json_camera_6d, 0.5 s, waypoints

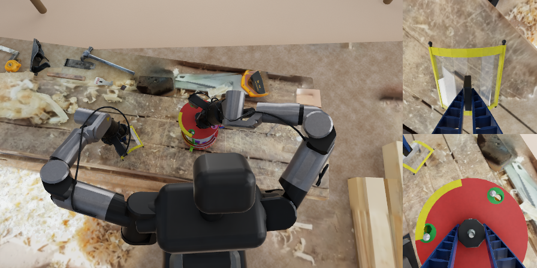R -8 -72 1129, -44 2 90, 51 -82 26, 37. L -369 26 1241, 14 31 94, -84 54 -6, 10. Camera 1271, 1 -30 -95
{"right": {"position": [-0.008, -0.072, 1.129], "rotation": [-0.742, -0.574, -0.346, 0.510, -0.819, 0.264], "gripper": 0.037}, "left": {"position": [-0.369, 0.026, 1.241], "rotation": [0.529, 0.778, -0.339, -0.837, 0.544, -0.057], "gripper": 0.010}}

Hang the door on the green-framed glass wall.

{"right": {"position": [-0.008, -0.072, 1.129], "rotation": [-0.744, -0.571, -0.347, 0.507, -0.821, 0.264], "gripper": 0.000}, "left": {"position": [-0.310, 0.017, 1.186], "rotation": [0.739, 0.276, -0.615, -0.324, 0.946, 0.035], "gripper": 0.000}}
